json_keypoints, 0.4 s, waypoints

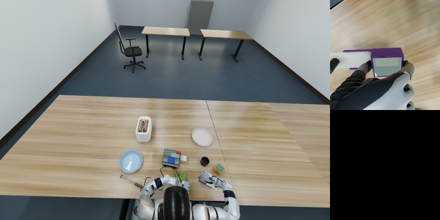R 230 -262 68, 16 -9 -98, 42 91 -1, 52, tips 11 67 137, 12 135 135, -5 80 89, -20 82 88, -33 86 82. L 152 -101 37, 0 6 -100, -15 -99 -6, 48, tips -7 69 135, -9 133 132, 7 81 87, 20 83 85, 34 87 79. Camera -50 65 1147, 68 1 -74, 6 -100 3
{"right": {"points": [210.7, -252.0, 186.3, 214.6, -295.2, 68.7, 245.1, -229.5, 67.9], "thumb": [10.8, 66.7, 137.0], "index": [12.0, 134.8, 134.9], "middle": [-5.3, 79.5, 89.2], "ring": [-19.7, 81.9, 87.6], "little": [-33.4, 85.6, 81.9]}, "left": {"points": [151.5, -107.8, 156.3, 147.0, -134.1, 34.5, 157.1, -67.2, 38.6], "thumb": [-7.3, 69.3, 134.7], "index": [-9.3, 132.7, 132.4], "middle": [6.8, 81.0, 87.0], "ring": [20.2, 82.7, 84.8], "little": [34.1, 87.2, 78.7]}}

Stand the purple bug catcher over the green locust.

{"right": {"points": [210.5, -252.2, 186.1, 218.1, -287.6, 68.4, 241.4, -237.3, 67.8], "thumb": [11.2, 66.1, 137.1], "index": [11.8, 134.1, 135.0]}, "left": {"points": [158.4, -71.6, 188.4, 158.2, -94.8, 66.4, 158.0, -30.7, 71.1], "thumb": [-7.4, 69.2, 134.8], "index": [-9.6, 133.5, 132.3]}}
